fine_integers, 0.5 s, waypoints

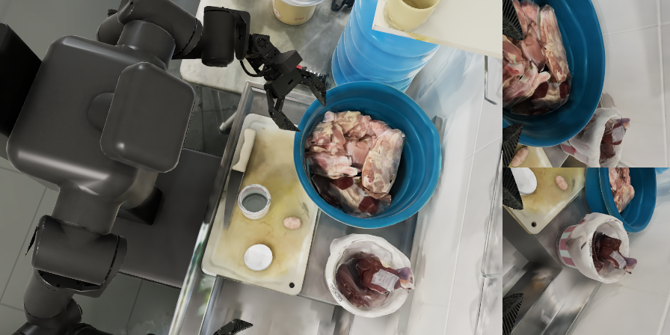R 366 -312 253, 58 51 -64, 70 -71 6, 95. L 358 227 211, 77 -43 -48, -48 -88 1, 95. Camera 300 -208 1314, -6 25 -97, 97 25 0
36603,-31181,25284,-24127,-10229,-11680,9460,35829,22669,21109,24180,-6080,14343,9460

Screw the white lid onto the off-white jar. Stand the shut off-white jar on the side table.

35172,-27803,26165,-19849,-15961,-8613,9460,22205,10895,17450,21456,-8332,14495,9460
